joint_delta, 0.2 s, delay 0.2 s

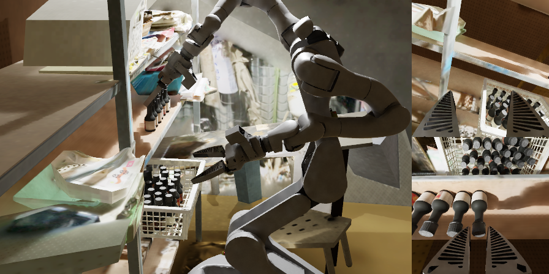R joints 69 -35 -136 -125 -17 -2 53, 591 -95 124, 64 0 -77, 0 100 -1, 36. L joints 142 -17 -10 -167 -17 32 -11, 349 252 2, 92 -2 -39, 11 -94 31, 119. Camera 113 1715 652, 13 -93 -34, -99 -14 0

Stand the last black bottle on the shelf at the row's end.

R523478498425503449523501 L500500500500500500500499
